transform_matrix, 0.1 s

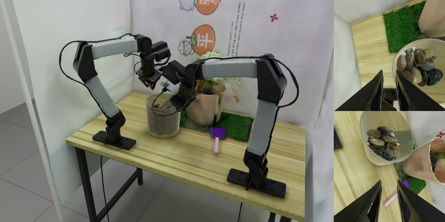R 118 38 180, 49 34 -80, 86 -32 39, 35. L 213 234 202, 40 16 -90, -14 -96 -23, 28. Camera -784 -325 676, 80 38 -47, 43 -90 0
right matrix: 0.123 0.863 0.490 0.118 0.884 -0.320 0.341 0.038 0.451 0.391 -0.802 0.180; gripper: 0.035
left matrix: 0.904 -0.138 0.404 0.213 -0.217 -0.963 0.158 0.234 0.367 -0.231 -0.901 0.202; gripper: 0.028

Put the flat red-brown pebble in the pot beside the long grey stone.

right matrix: -0.073 0.853 0.517 0.108 0.897 -0.170 0.407 0.071 0.435 0.493 -0.753 0.184; gripper: 0.034
left matrix: 0.916 -0.118 0.382 0.205 -0.221 -0.945 0.239 0.219 0.333 -0.304 -0.892 0.181; gripper: 0.027
